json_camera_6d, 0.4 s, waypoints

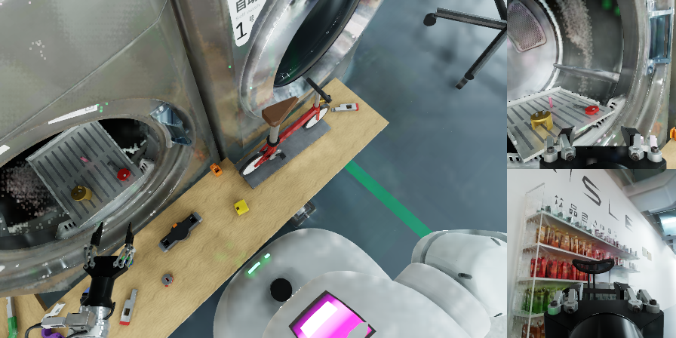R 932 -387 353, 17 -99 1, 98 17 -11, 49. L -346 144 749, -4 -83 55, 100 0 8, 68. Camera 1180, 0 -31 -95
{"right": {"position": [0.932, -0.387, 0.353], "rotation": [-0.108, -0.027, -0.994, 0.980, 0.167, -0.111], "gripper": 0.049}, "left": {"position": [-0.346, 0.144, 0.749], "rotation": [0.065, -0.555, -0.829, 0.997, 0.004, 0.076], "gripper": 0.068}}

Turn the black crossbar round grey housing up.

{"right": {"position": [0.871, -0.360, 0.386], "rotation": [0.000, -0.104, -0.995, 1.000, -0.009, 0.001], "gripper": 0.048}, "left": {"position": [-0.307, 0.161, 0.782], "rotation": [0.293, -0.618, -0.730, 0.908, 0.420, 0.009], "gripper": 0.067}}
